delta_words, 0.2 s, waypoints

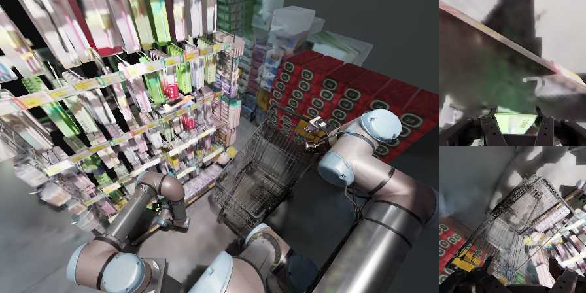R 370 533 445, 0 88 47, -100 -1 2, 87. L -459 1497 605, -48 85 19, -37 0 -93, 60. Camera 1575, 2 75 66, 100 -3 0

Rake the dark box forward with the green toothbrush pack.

L right 52 away 6 tipnear 4 ccw 6 tipright 12 close 40
